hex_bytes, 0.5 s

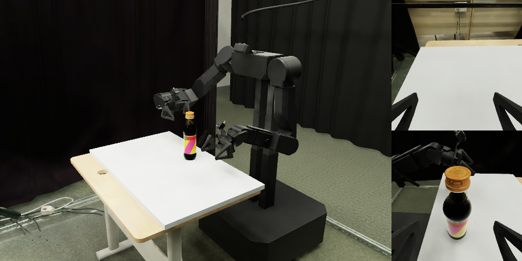R -71 501 1576, 55 35 -75, -80 0 -59, 99. L 61 573 1289, -78 35 -51, -55 0 84, 99. Camera 700, 0 34 94, 100 0 0

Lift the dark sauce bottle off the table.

8167E280F83B8167ED02A800800800800800800025
